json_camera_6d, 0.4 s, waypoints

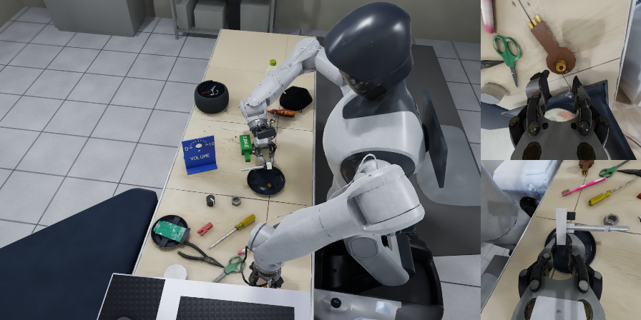R 106 17 1347, 22 94 -26, -97 23 0, 17. L 75 370 1054, -1 66 75, 84 41 -35, 41. Camera 1122, 1 -65 -76
{"right": {"position": [0.106, 0.017, 1.347], "rotation": [-0.064, -0.253, -0.965, -0.972, 0.233, 0.003], "gripper": 0.017}, "left": {"position": [0.075, 0.370, 1.054], "rotation": [0.538, -0.632, 0.558, 0.843, 0.409, -0.349], "gripper": 0.041}}

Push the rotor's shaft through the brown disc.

{"right": {"position": [0.106, 0.017, 1.347], "rotation": [-0.064, -0.253, -0.965, -0.972, 0.233, 0.003], "gripper": 0.000}, "left": {"position": [0.077, 0.396, 1.092], "rotation": [0.531, -0.647, 0.547, 0.847, 0.408, -0.340], "gripper": 0.042}}
